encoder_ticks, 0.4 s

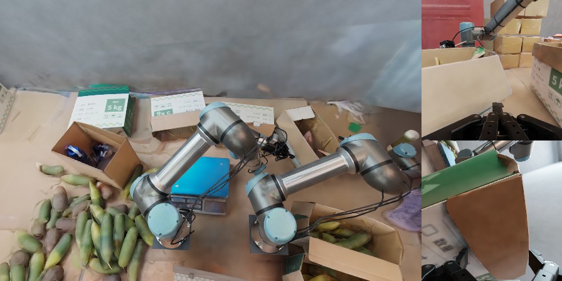R joints 20 -18 49 -28 -47 -72, 480 -612 211, 39 92 4, 30 -17 94, 88. L joints 41 -28 97 -218 -144 -154, 393 -374 203, -29 -90 -31, -95 30 1, 0. Camera -160 30 1272, 51 3 -86, 4 -100 -1
2274,1846,2600,1729,1510,1234,88,2510,1734,3152,-432,409,298,0

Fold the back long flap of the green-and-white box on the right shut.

2274,1839,2607,1728,1510,1234,88,2510,1734,3152,-432,409,298,0
